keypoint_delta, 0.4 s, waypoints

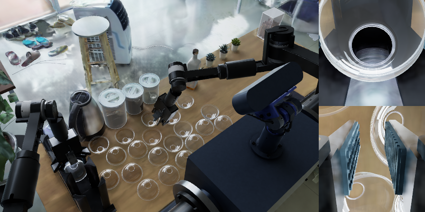R -7 1034 835, -23 93 27, -60 -36 71, 19. L -329 958 537, -3 100 0, -82 -3 -57, 74. Camera 1114, 0 74 67, 100 0 0

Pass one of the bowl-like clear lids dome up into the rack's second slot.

R499519508504502497498498504 L499560499505500503497500499
